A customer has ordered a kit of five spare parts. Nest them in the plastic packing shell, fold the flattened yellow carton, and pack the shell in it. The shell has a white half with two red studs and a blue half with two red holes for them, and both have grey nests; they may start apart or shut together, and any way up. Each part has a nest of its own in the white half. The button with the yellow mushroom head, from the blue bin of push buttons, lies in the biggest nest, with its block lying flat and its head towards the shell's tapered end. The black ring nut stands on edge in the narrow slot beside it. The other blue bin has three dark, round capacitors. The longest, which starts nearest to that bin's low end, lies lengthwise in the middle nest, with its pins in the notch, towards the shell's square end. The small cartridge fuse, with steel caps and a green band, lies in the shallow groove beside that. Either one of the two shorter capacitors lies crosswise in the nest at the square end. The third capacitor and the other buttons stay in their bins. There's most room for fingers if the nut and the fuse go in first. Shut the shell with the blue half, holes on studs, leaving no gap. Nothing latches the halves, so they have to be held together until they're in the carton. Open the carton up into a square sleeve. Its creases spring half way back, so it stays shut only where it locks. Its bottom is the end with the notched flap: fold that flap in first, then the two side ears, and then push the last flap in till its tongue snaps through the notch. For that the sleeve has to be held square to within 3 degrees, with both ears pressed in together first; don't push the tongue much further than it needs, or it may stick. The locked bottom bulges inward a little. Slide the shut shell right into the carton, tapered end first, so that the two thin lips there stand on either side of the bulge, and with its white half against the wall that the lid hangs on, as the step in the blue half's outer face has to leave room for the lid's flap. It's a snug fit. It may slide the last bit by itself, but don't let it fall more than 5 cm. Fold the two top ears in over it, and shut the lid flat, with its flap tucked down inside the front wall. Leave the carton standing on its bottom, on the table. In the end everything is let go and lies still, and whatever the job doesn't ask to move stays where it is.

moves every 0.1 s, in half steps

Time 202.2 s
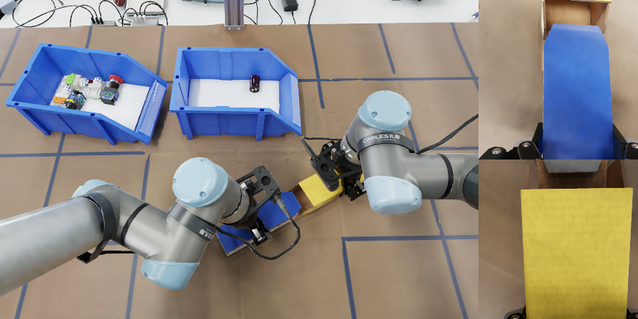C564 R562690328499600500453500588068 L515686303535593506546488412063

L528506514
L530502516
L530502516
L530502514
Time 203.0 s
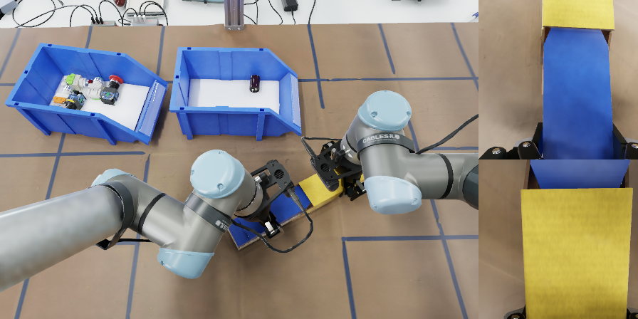C564 R562690328499600500453500588068 L522687306536593506546488412063

L520502510
L516502506
L514502506
L514502506
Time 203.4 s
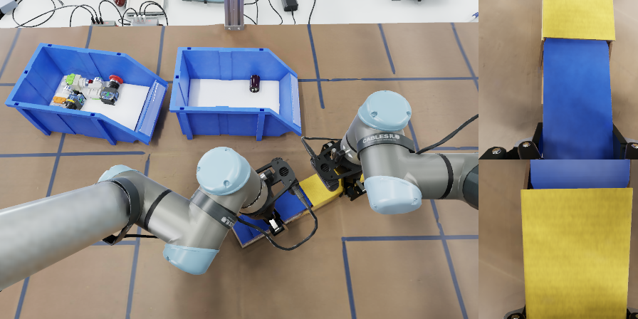C564 R562690328499600500453500588068 L524687307536593506546488412063

L514502506
L514502506
L512502506
L512502504
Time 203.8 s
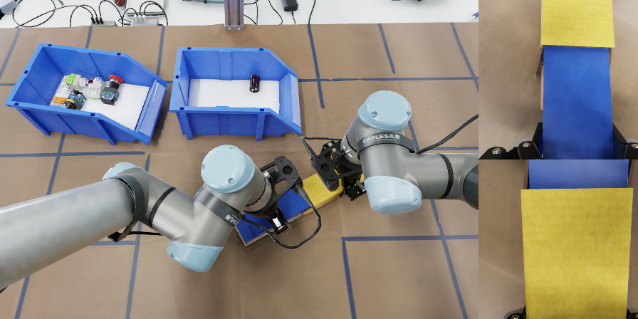C564 R563690328499600500453500588068 L526687308536593506546488412063

L510502504
L508502504
L508502502
L508502502
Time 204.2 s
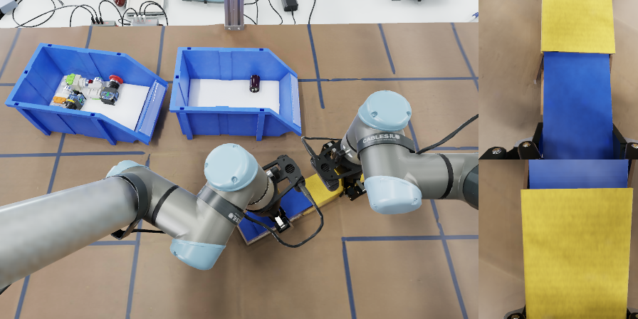C564 R563690328499600500453500588068 L527687309536593506546488412063

L508502502
L508502502
L508502502
L506502502
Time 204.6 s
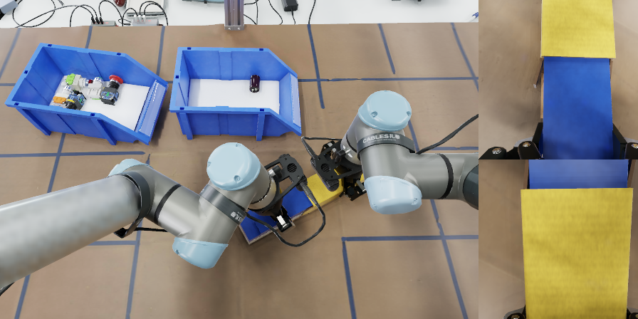C564 R563690328499600500453500588068 L528687309536593506546488412062

L506502502
L506502502
L508502504
L506502502
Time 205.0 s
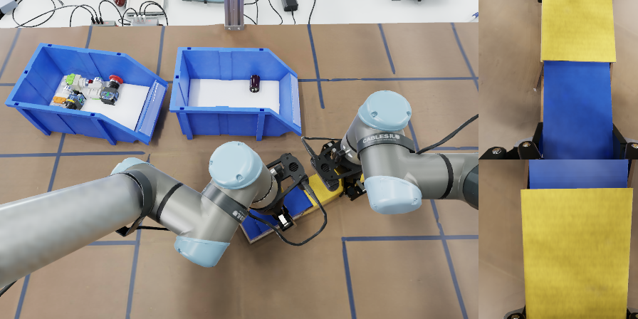C564 R563690328499600500453500588068 L529687310536593506546488412062

L504502502
hold
hold
hold
hold
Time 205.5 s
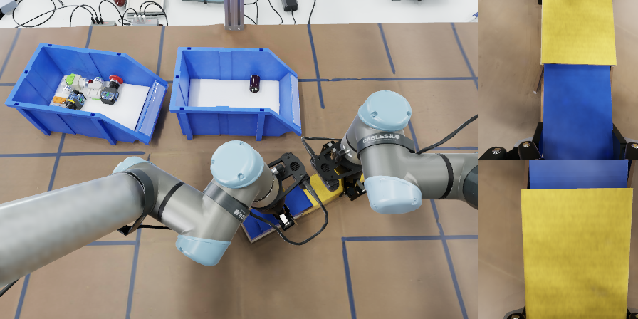C564 R563690328499600500453500588068 L529687310536593506546488412062

L500502498500500500517
L500502498500500500517
L500502498500500500517
L500502498500500500517
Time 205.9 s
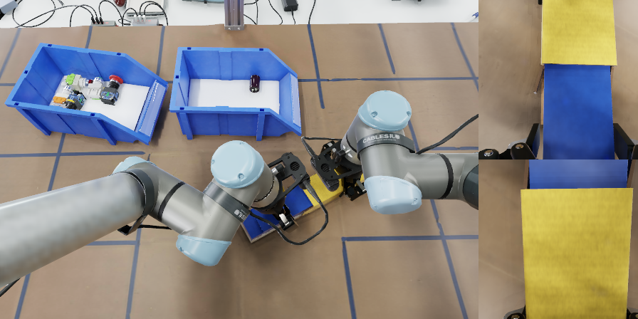C564 R563690328499600500453500588068 L529687310536593506546488412075

L500502498500500500508
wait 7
L490496496
L480494490
L472492486
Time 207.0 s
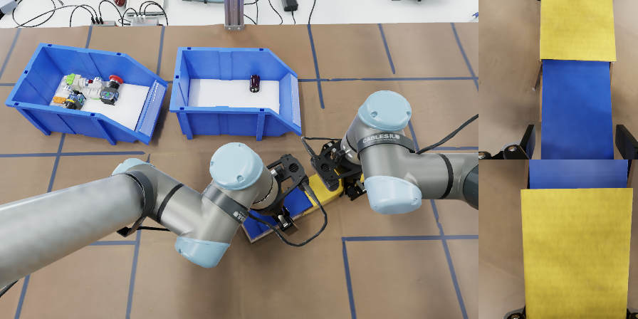C564 R563690328499600500453500588068 L528687309535593506547488412079

L466488484
L462488482
L462486480
L460486480
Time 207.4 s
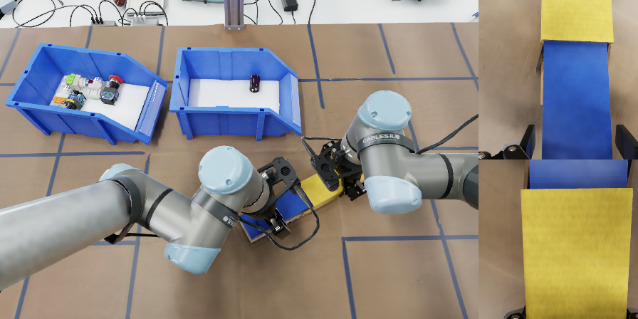C564 R563690328499600500453500588068 L524686307535593506547488412079

L458486478
L466488482
L464490482502500498500
L464490482
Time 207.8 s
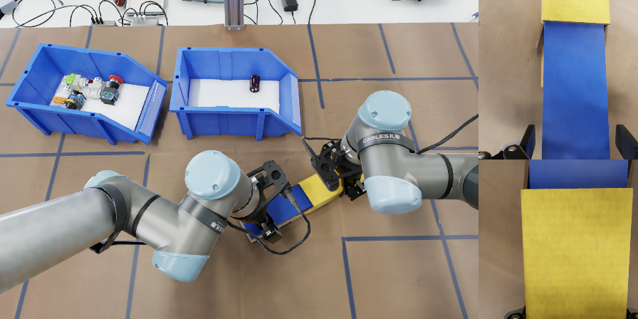C564 R563690328499600500453500588068 L519685304535593506547488412079

L468492484504500498500
L466494484508500494500
L466498484510500492500
L464502482516498488500
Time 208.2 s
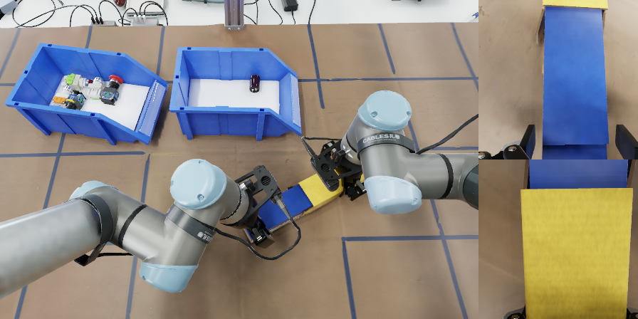C564 R563690328499600500453500588068 L515684302537593508547489412079

L462506482520498486500
L462508482522498482500
L464508484522498484500
L464508484522500482500
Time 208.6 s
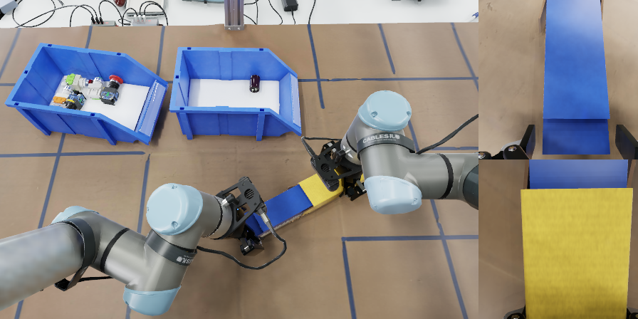C564 R563690328499600500453500588068 L510686300543589516547494412079

L464510482524500482500
L462512482524500482500
L464510482522500482500
L468506484522498476460
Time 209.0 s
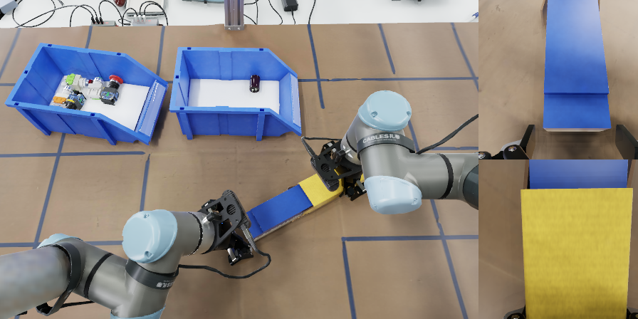C564 R563690328499600500453500588068 L506687298549583525547499412079

L472502486522500470460
L478498488520500468460
L484496490518500470490
L490496494514500478460
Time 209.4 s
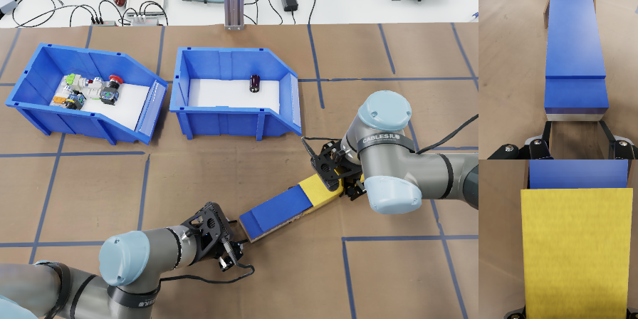C564 R563690328499600500453500588068 L503688297559575531547500412043

L494496496510500486460
L508498504506500492465
L520498510502500496465
L530498516500500498480
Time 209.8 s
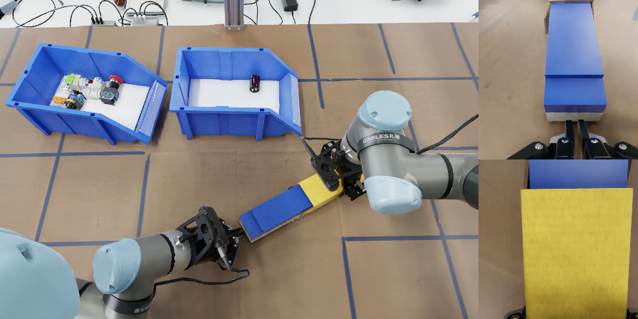C564 R563690328499600500453500588068 L503687297562571534547501412007

L538498522500500500495
L538500522
L540500522
L540500524
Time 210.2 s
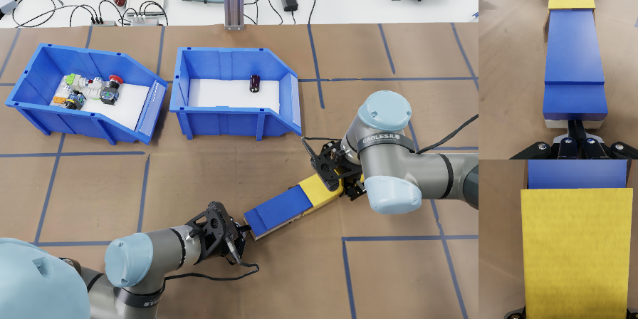C564 R563690328499600500453500588068 L508687299562571534547501412004

L542498524
L544498524
L544498524
L544500524
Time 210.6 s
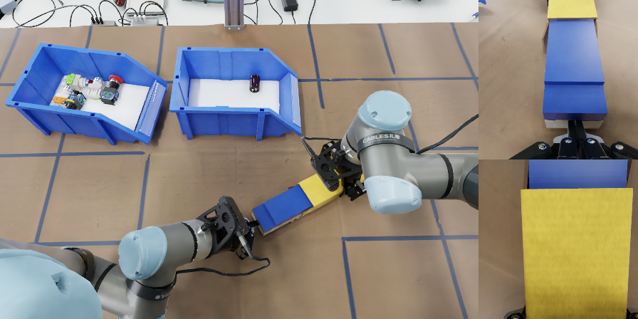C564 R563690328499600500453500588068 L513687302562571534547501412004

L544500524
L544500526
L544500526
L546500526
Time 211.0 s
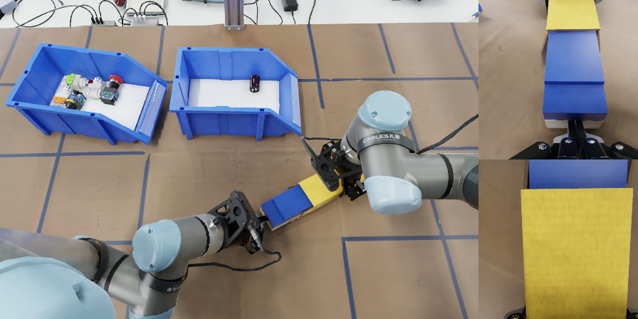C564 R563690328499600500453500588068 L518687305562571534547501412004

L546498524
L546498524
L546498524
L544498524
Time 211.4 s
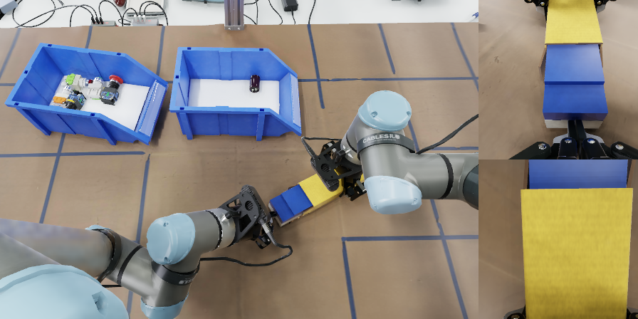C564 R563690328499600500453500588068 L523687307562571534547501412004

L544500526
L544500526
L544500526
L546500526
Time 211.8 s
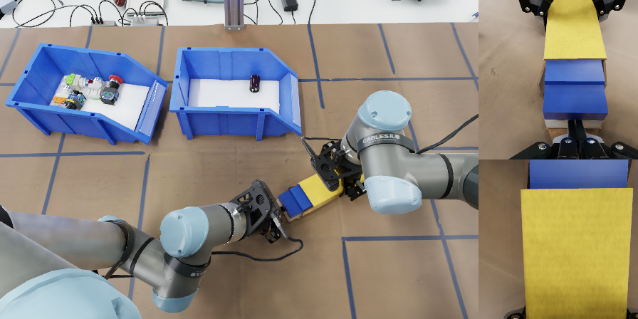C564 R563690328499600500453500588068 L529687310562571534547501412004

L546498524
L546498524
L546498524
L544500524
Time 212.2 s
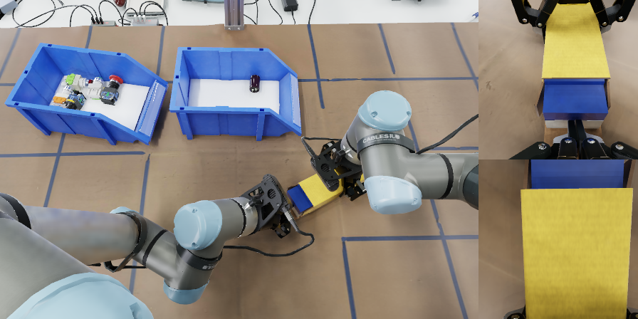C564 R563690328499600500453500588068 L534687313562571534547501412004

L542500524
L538500522
L534500520
L532498518
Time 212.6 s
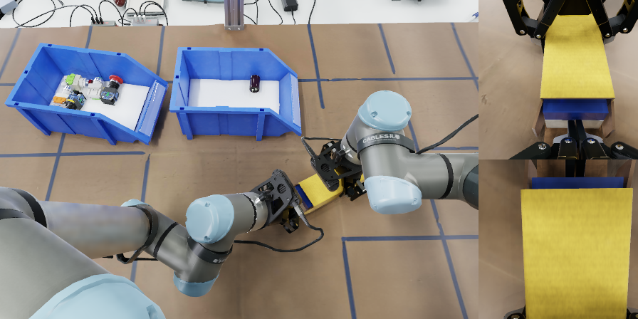C564 R563690328499600500453500588068 L539687316562571534547501412004

L524498514
L516498510
L498498500
L484498492
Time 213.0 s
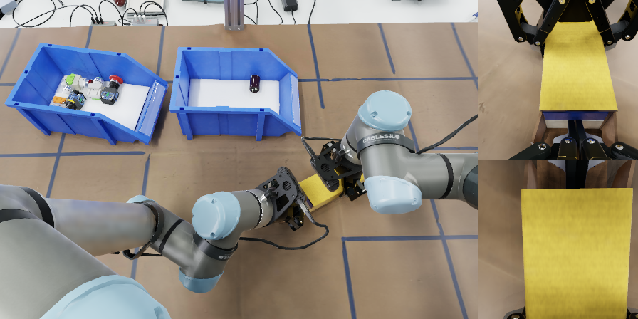C564 R563690328499600500453500588068 L541687317562571533547501412004

L472496486
L464494480
L460492478
L460492478
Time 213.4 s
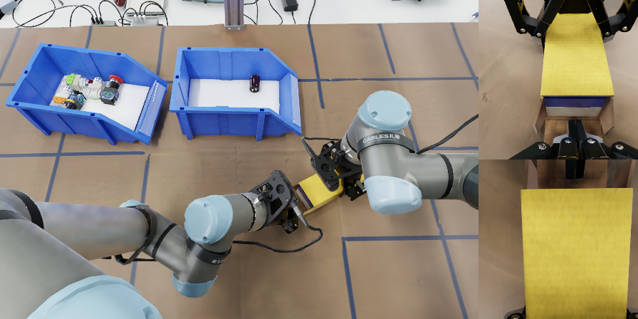C564 R563690328499600500453500588068 L537687315562571533547501412004

L470494484502500498540
L478494490502500498540
L488496494500500498540
L494496498500500500540
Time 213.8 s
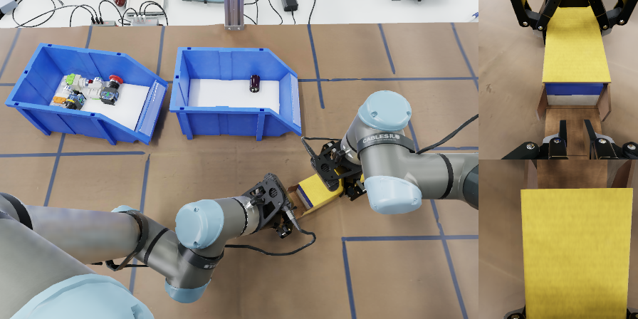C564 R563690328499600500453500588068 L534687313562571534547501412028

L496496498500500500540
L498498498500500500540
L498498498500500500540
L498498500500500500540
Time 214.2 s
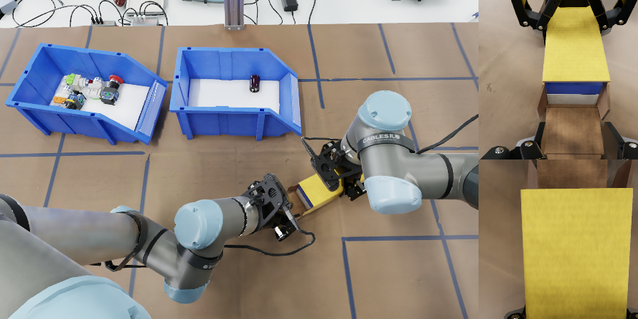C564 R563690328499600500453500588068 L534687313562571534547501412067

L500498500500500500527
L500500500500500500512
hold
hold
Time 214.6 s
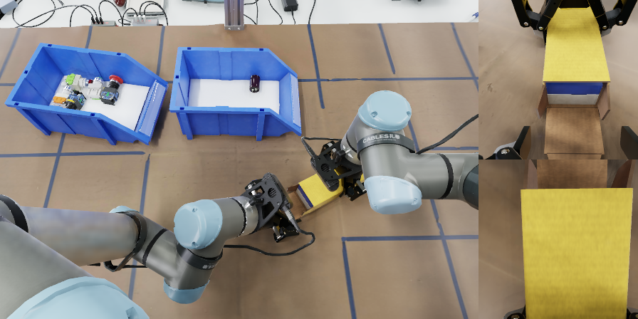C564 R563690328499600500453500588068 L534686313562571534547501412087

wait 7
L510500508
L520500514
L522500514
L528500518
